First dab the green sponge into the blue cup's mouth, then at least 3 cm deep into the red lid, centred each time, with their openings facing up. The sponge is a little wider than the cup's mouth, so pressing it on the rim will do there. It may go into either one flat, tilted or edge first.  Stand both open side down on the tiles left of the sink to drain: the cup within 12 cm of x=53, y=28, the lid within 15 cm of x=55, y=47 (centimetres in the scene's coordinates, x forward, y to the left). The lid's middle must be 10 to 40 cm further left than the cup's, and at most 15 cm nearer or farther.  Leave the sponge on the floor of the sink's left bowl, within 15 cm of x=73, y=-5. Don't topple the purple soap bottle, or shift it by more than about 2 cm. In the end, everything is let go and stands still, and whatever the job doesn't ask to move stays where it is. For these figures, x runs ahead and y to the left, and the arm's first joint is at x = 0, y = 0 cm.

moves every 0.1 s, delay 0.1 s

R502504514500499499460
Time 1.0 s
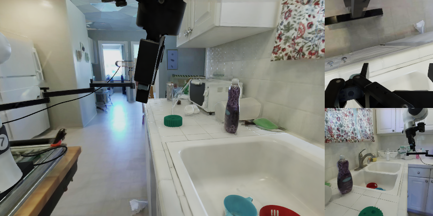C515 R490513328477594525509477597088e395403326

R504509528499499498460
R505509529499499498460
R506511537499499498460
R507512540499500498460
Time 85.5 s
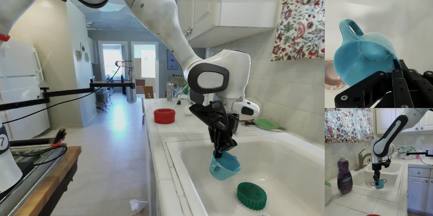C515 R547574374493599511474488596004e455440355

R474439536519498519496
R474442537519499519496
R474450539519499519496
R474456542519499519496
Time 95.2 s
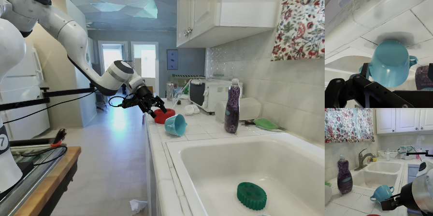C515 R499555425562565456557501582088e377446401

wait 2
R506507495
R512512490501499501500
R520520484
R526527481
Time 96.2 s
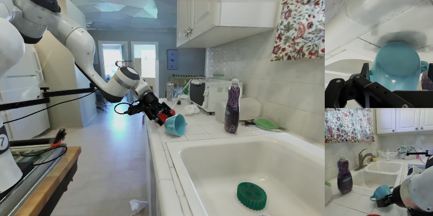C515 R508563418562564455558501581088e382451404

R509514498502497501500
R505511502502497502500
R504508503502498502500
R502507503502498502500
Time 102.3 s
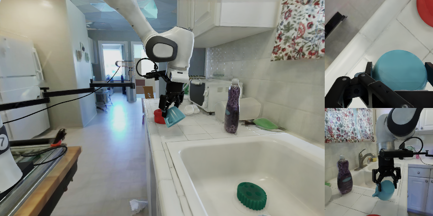C515 R506552418483596522565495576078e428420365

R502516511518503522490
R503518511518503522490
R504519512518503523490
R504519512518503523490
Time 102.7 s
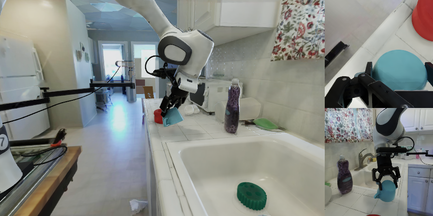C515 R505551418464585538567495574078e436424362

R505520512518503522490
R506521512517504521490
R506524512514503517490
R506525512510503513490
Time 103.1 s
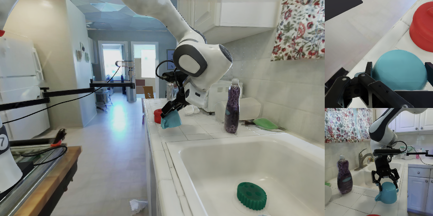C515 R504552418449569551569497573078e445432361

R506526512508503510490
R504523512506503507490
R504522511504502506490
R504522510503502504490
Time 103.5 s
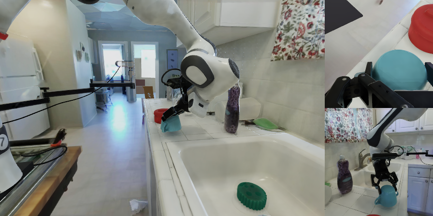C515 R505555419444562555569498572078e451438360

R504521509502503504490
R503519508502503503490
R503517508502503503490
R503515507502503503490
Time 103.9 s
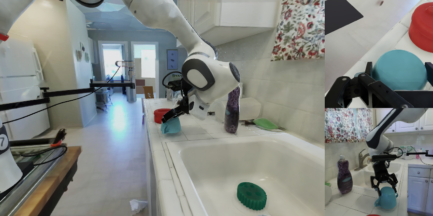C515 R505557419443561555569498573078e452440360

R503515507502503503490
R503515507502503503490
R502514506502503503490
R502511504501502502490
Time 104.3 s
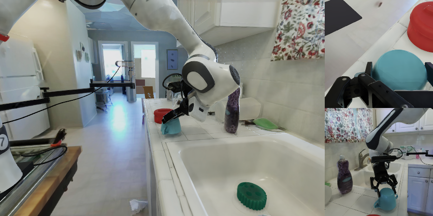C515 R505559420443560557570498571078e453441361

R502506502
hold
R501496500
R499497500
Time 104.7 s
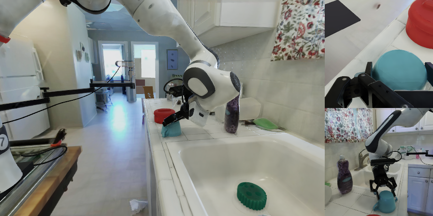C515 R506561421443558558571498570078e455444361

R498497500
R498498499
R498498499
R498498499
R498498499
R498498499
R498498499
R498498499500500500514
R498498499500500500509
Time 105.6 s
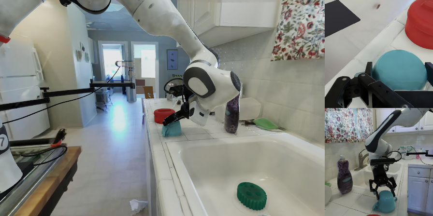C515 R506561421443558558571498571078e455444361

R498499499500500500509
R498499498
R498500498
R498501498
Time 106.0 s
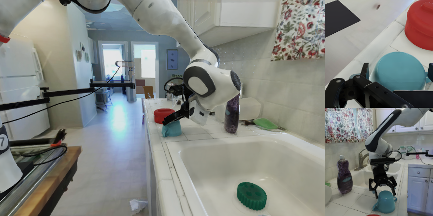C515 R506560421443558558571498571088e455444361

hold
hold
hold
hold
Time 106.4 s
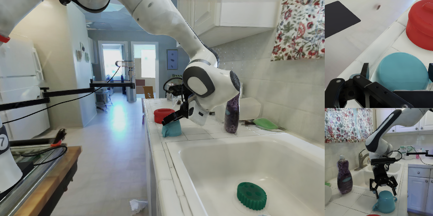C515 R505560421443558558571498571088e454443361

hold
R504489497
R507477494
R513460488
R515447483
R518444478
R520446477
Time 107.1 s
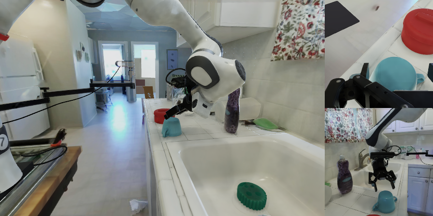C515 R509550418444558559571496570088e453439359

R517460481
R513473486497499502500
R508488493497499502500
R504498497497499502500
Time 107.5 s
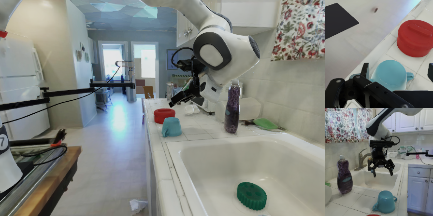C515 R513537413445558560571495570088e450434355

R503502499497499502500
R503503500498499502500
R503503500498499502500
R503503500498499502500
R503503500498499502500
R504503500
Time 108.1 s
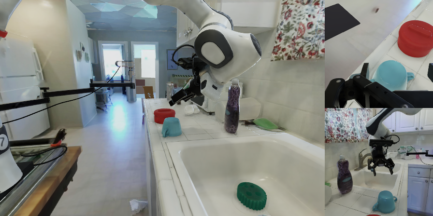C515 R513536412444558559571497570087e450434354

R504504500
R503503500
R502502500
hold
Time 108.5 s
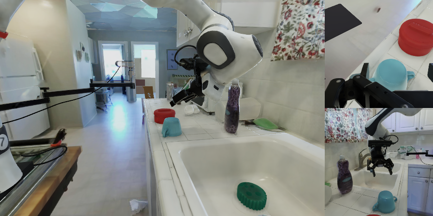C515 R514537412443558558571499571087e452435355

hold
R499498500
R499498500
hold
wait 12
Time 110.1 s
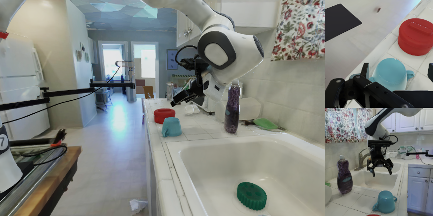C515 R515537412443558558571498571087e452436355

hold
hold
hold
hold
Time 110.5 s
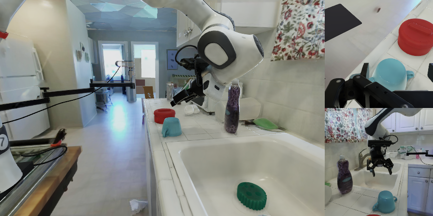C515 R515537412443558558571498571087e452436355

done
